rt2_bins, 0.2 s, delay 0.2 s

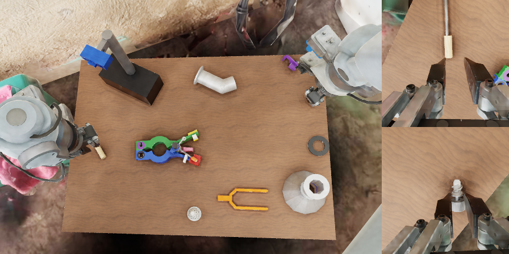R 443 -390 120, 10 8 -99, 61 -79 -1, 16. L 311 120 176, 10 3 -99, 54 -84 3, 21. Camera 147 -199 967, 26 11 -96, 3 -99 -11

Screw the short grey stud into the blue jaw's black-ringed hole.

0 120 146 135 141 129 102 255 124 116 142 113 113 107 177
